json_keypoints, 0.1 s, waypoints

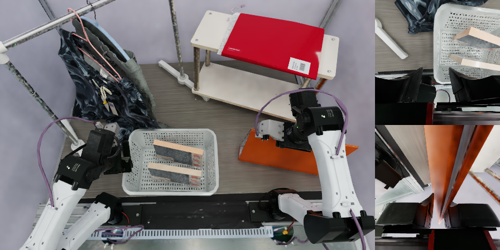R 169 -349 235, 23 -9 -97, 94 -21 25, 20. L 143 256 170, 55 -9 -83, -1 -99 11, 72. Camera -175 4 961, 51 2 -86, -2 -100 -3
{"right": {"points": [140.5, -338.7, 351.3, 149.6, -345.0, 230.1, 187.7, -353.7, 240.2]}, "left": {"points": [76.0, 267.2, 268.8, 142.2, 210.4, 174.5, 143.0, 301.6, 164.7]}}

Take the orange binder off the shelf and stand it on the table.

{"right": {"points": [124.5, -335.6, 364.5, 145.6, -344.1, 246.2, 164.4, -348.4, 251.6]}, "left": {"points": [76.2, 268.4, 268.6, 141.5, 211.0, 174.0, 142.6, 302.5, 164.0]}}
